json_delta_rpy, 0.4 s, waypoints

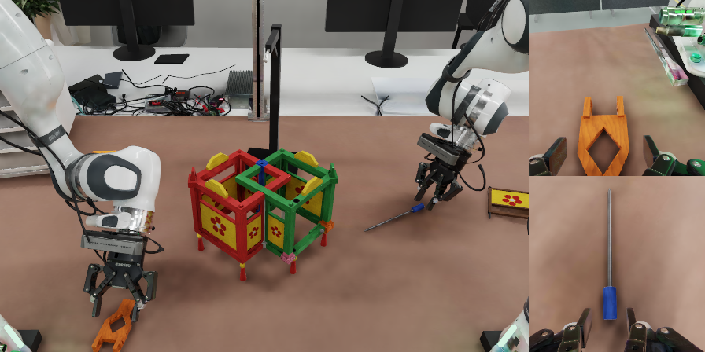R 472 -450 23, -23 40 -89, 89 46 -2, 37. L 88 296 28, -73 12 -67, 15 99 2, 77. Camera -502 0 817, 81 -1 -59, 0 -100 1

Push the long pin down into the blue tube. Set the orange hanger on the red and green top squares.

{"right": {"position": {"x": -2.8, "y": 5.5, "z": -5.0}, "rotation": {"roll": 1.1, "pitch": -1.0, "yaw": 0.0}, "grip": 0.43}, "left": {"position": {"x": -12.4, "y": -0.9, "z": -10.1}, "rotation": {"roll": -0.8, "pitch": 0.7, "yaw": 1.1}}}
